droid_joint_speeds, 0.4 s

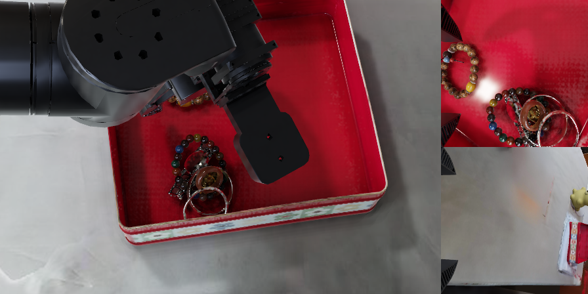R joints 8 -36 -47 -143 8 82 82, 376 -445 174, 77 28 -58, 36 -93 2, 94. L joints 81 155 72 -109 -11 26 -80, 448 37 31, 22 14 -97, -50 86 1, 85. Camera 145 3 718, 32 0 -95, 0 -100 0

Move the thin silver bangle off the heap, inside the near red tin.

[0.00, 0.00, 0.00, 0.00, 0.00, 0.00, 0.00, 0.00, -0.04, -0.22, 0.25, -0.11, 0.41, -0.59, -0.07, 0.33]
